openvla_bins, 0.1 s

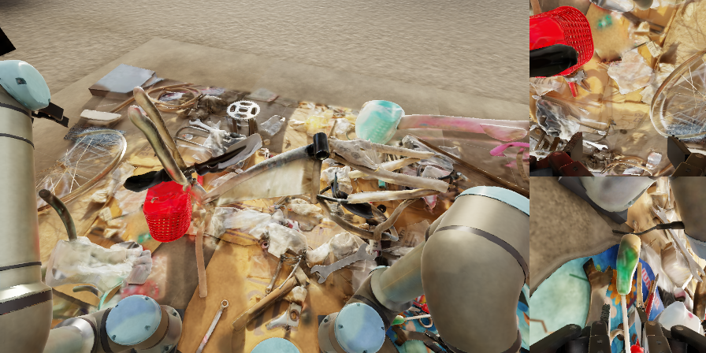R 502 493 734, -37 -8 93, -5 -99 -10, 28. L -561 -141 636, 1 23 97, -100 -2 1, 88. Camera 960, 1 -65 -76

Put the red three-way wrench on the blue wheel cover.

130 114 135 132 128 111 82 128 128 128 128 128 128 255
